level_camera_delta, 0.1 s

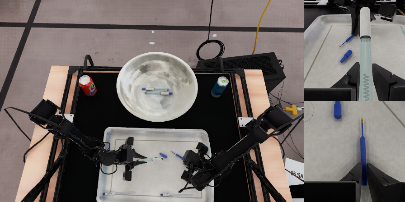R 153 1009 174, -52 78 35, 51 -4 86, 6. L -33 950 160, 94 34 -2, -2 1 -100, 13. Camera 1024, 0 90 43, 100 0 0

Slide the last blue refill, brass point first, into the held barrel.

R500486499500500500494 L500500500500500500487
